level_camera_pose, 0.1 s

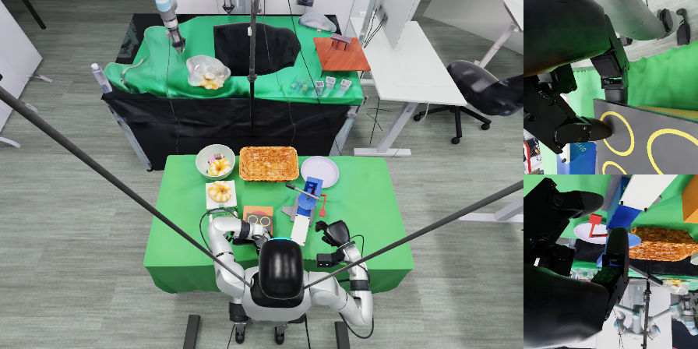R 241 1054 379, -26 91 34, -55 -42 72, 27, tips -3 70 125, 2 104 125, -40 49 63. L 26 1163 408, 12 55 82, 6 -83 55, 13, tips -12 -77 121, -10 -100 120, -51 -47 58. Camera 1265, 1 85 53, 100 -1 0
R560764345474591534445458572027t500500500i500500500m500500500 L506791352512555582506417555013t500500500i500500500m500500500

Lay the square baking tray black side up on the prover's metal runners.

R560763345475591534445458572033i500499500 L506791351512557582507418556000i500501500
